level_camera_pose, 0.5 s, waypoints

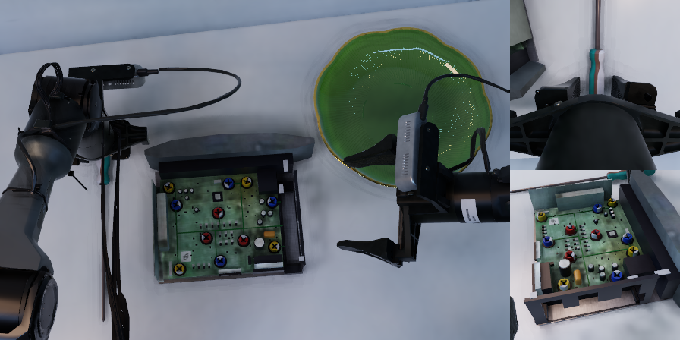R 118 836 238, -86 49 10, 11 0 99, 99. L -213 943 341, -2 100 10, -100 -1 -7, 40. Camera 960, 0 95 32, 100 0 0
R529709309414549510511500599099 L447736335498600510400499493040

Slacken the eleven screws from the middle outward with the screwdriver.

R529709309414549510511500599100 L446729333498599514400499491045
